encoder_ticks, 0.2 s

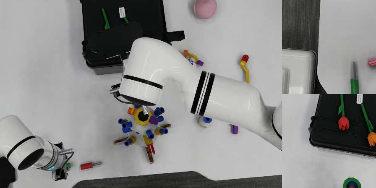R joints 84 111 -132 -57 59 77 54, 393 38 203, 25 7 -97, 28 -96 0, 43. L joints -29 -93 135 89 -47 -75 -146, 239 220 59, -2 -2 -100, 99 13 -2, 25. Camera 160 27 977, 27 -1 -96, -5 -100 0
3004,3312,549,1401,2725,2924,2667,43,1718,988,3584,3056,1511,1193,385,25

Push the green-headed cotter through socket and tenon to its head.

3004,3312,549,1401,2725,2924,2667,44,1732,968,3601,2998,1530,1240,412,24
